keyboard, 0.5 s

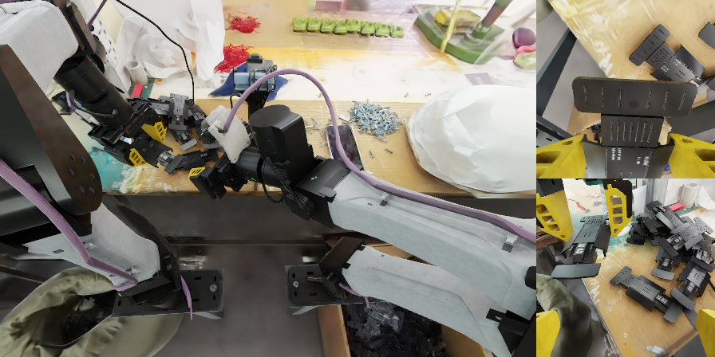R -95 393 290, -80 39 46, 50 -1 87, 90. L -227 410 314, 26 96 -5, 45 -8 89, 50. Camera 1272, 3 85 52, 100 -3 0

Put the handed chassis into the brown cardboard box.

R> a15 f7 w8 L> d36 f2 w23 k5 e2 l2 x41
